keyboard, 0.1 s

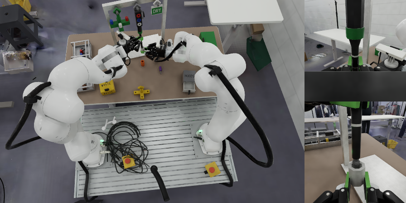R -75 1029 759, -97 12 20, 20 0 98, 27. L -84 903 758, 73 14 67, 68 0 -73, 13. Camera 1127, -1 94 34, 100 1 0

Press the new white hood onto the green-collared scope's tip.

R> r3 x26 L> x13
